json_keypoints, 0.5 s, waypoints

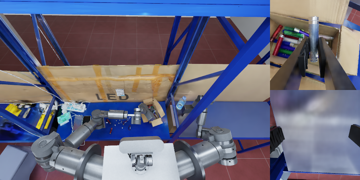R 408 -523 75, -2 1 -100, 2 -100 -1, 96. L 421 -174 116, 27 -52 -81, -88 -47 0, 12. Camera -128 36 1299, 57 -4 -82, -4 -100 1
{"right": {"points": [410.3, -524.8, 194.7, 406.7, -465.3, 75.5, 409.4, -581.2, 74.0]}, "left": {"points": [388.4, -111.5, 212.8, 407.0, -181.3, 115.7, 435.0, -166.5, 115.6]}}

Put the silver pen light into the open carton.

{"left": {"points": [389.1, -110.3, 186.5, 408.7, -179.4, 89.3, 434.8, -165.7, 89.2]}}
